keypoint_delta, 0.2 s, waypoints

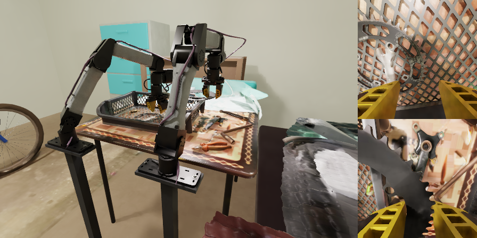R 159 214 830, 5 99 12, 94 -1 -33, 33. L -116 303 882, -2 100 -4, 83 -1 -56, 54. Camera 373, 0 37 93, 100 1 0

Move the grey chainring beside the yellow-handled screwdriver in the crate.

R500501501532500488470501510 L500500500504500497496500503
